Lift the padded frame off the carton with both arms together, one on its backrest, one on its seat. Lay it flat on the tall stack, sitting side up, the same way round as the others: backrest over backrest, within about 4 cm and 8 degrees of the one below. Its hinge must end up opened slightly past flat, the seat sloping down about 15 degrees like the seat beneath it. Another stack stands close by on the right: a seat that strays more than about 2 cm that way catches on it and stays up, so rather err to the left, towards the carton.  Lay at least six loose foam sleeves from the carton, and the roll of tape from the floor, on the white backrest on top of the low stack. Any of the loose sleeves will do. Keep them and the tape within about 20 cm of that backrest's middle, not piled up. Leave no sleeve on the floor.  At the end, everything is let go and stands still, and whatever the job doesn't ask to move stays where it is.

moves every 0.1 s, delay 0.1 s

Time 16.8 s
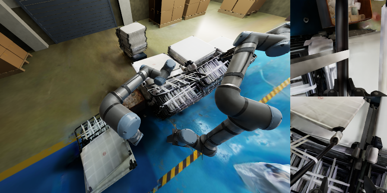C560 R655625412454580538563499578060 L533675396487594532462465586018

R506498494 L580550502511487506490
R503499497 L570560504513489507490
L552567505514491508490
L538570506515493508490
L523565507514495508490
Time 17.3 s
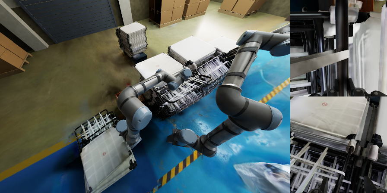C560 R657624410453580538563500577060 L556690396477589540454454576018

L513560507514497507490
L505550506511498507490
L501540506509499505490
L499529505507499504490
L498522504505500503490
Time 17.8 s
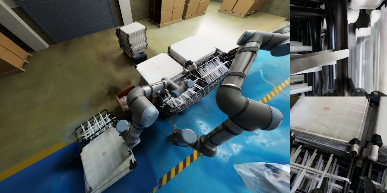C560 R658624410453580538563501577060 L561707398469581550455442568019

L498514503503500502490
L498509502
L498506501
L498504500
L498503500
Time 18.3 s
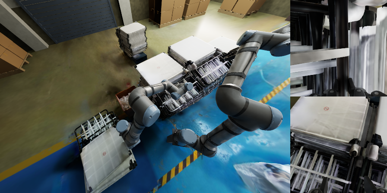C560 R658624410453580538563501577060 L561711399468579552456439566019

L498503500
L498503500
L498502500
L499502500
hold
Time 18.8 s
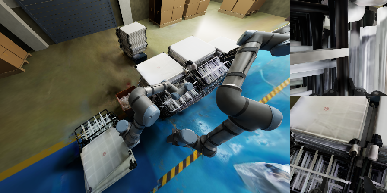C560 R658624410453580538563501577060 L561711399468579552456439566019

hold
hold
hold
hold
hold
